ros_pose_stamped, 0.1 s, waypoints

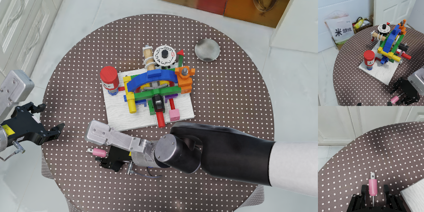R 353 141 24, 15 69 -71, 98 -21 0, 35. L 380 243 187, 51 -45 -73, -66 -75 0, 53. Camera 123 -6 1075, 32 2 -95, 6 -100 0
right_pose: {position: {x: 0.3531, y: 0.1410, z: 0.0235}, orientation: {x: -0.717, y: -0.582, z: -0.298, w: 0.240}}
right_gripper: {position: 0.0351}
left_pose: {position: {x: 0.3799, y: 0.2431, z: 0.1874}, orientation: {x: 0.871, y: -0.329, z: 0.341, w: 0.129}}
left_gripper: {position: 0.0532}

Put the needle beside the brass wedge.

right_pose: {position: {x: 0.3506, y: 0.1489, z: 0.0175}, orientation: {x: -0.718, y: -0.581, z: -0.299, w: 0.241}}
right_gripper: {position: 0.0343}
left_pose: {position: {x: 0.3801, y: 0.2436, z: 0.1875}, orientation: {x: 0.870, y: -0.328, z: 0.343, w: 0.131}}
left_gripper: {position: 0.0537}
